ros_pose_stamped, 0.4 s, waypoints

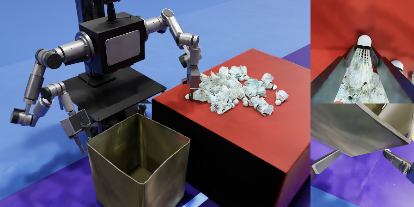R 313 -397 333, 56 1 -83, 51 -79 34, 92. L 442 148 442, -1 0 -100, -75 66 1, 30. Camera 1314 -885 1318, -61 55 -56, 67 74 0
right_pose: {position: {x: 0.3132, y: -0.3975, z: 0.3329}, orientation: {x: 0.902, y: 0.314, z: 0.281, w: 0.092}}
right_gripper: {position: 0.0920}
left_pose: {position: {x: 0.4421, y: 0.1484, z: 0.4423}, orientation: {x: 0.411, y: -0.911, z: -0.002, w: 0.005}}
left_gripper: {position: 0.0304}

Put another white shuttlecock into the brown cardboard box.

right_pose: {position: {x: 0.3151, y: -0.3985, z: 0.3339}, orientation: {x: 0.903, y: 0.313, z: 0.281, w: 0.092}}
left_pose: {position: {x: 0.4388, y: 0.1357, z: 0.5138}, orientation: {x: 0.409, y: -0.912, z: 0.006, w: 0.000}}
left_gripper: {position: 0.0273}
